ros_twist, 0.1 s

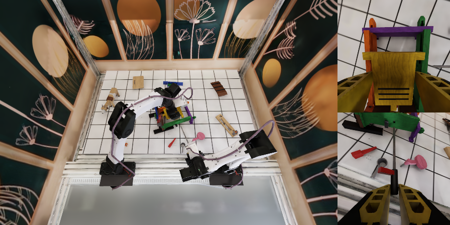R 77 -123 55, 71 10 -70, 32 -93 19, 14. L 335 -26 92, 18 -29 -94, -94 -32 -8, 75. Camera -182 3 951, 51 1 -86, -1 -100 -1

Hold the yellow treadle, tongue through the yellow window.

right_twist: {linear: {x: -0.002, y: 0.003, z: 0.002}, angular: {x: 0.00, y: 0.00, z: 0.00}}
right_gripper: {position: 0.000}
left_twist: {linear: {x: -0.014, y: -0.003, z: -0.001}, angular: {x: 0.00, y: 0.00, z: 0.00}}
left_gripper: {position: 0.035}
